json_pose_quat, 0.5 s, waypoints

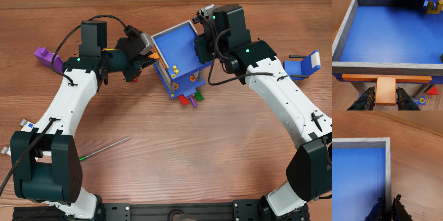R 459 -66 217, 65 29 -71, 41 -91 1, 5. L 418 77 200, 36 -78 -51, -91 -42 0, 18. Camera 18 46 899, 33 -1 -95, -3 -100 0
{"right": {"position": [0.459, -0.066, 0.217], "rotation": [0.078, -0.903, -0.197, -0.374], "gripper": 0.005}, "left": {"position": [0.418, 0.077, 0.200], "rotation": [0.266, 0.731, -0.468, 0.420], "gripper": 0.018}}

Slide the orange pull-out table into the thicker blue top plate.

{"right": {"position": [0.458, -0.065, 0.216], "rotation": [0.081, -0.904, -0.200, -0.370], "gripper": 0.003}, "left": {"position": [0.417, 0.083, 0.205], "rotation": [0.265, 0.730, -0.468, 0.422], "gripper": 0.040}}
